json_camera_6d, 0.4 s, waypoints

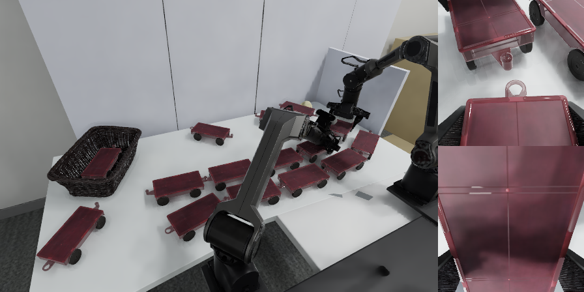R 544 -100 1034, 19 66 72, -76 -37 54, 75. L 427 -18 940, 70 19 68, 52 51 -68, 75. Camera 569, 0 -81 -58
{"right": {"position": [0.544, -0.100, 1.034], "rotation": [-0.625, 0.652, -0.429, -0.756, -0.369, 0.541], "gripper": 0.075}, "left": {"position": [0.427, -0.018, 0.940], "rotation": [0.482, -0.837, -0.259, 0.522, 0.511, -0.683], "gripper": 0.075}}

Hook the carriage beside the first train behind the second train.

{"right": {"position": [0.544, -0.097, 1.037], "rotation": [-0.627, 0.652, -0.426, -0.754, -0.371, 0.541], "gripper": 0.061}, "left": {"position": [0.427, -0.024, 0.936], "rotation": [0.480, -0.839, -0.256, 0.522, 0.508, -0.685], "gripper": 0.062}}
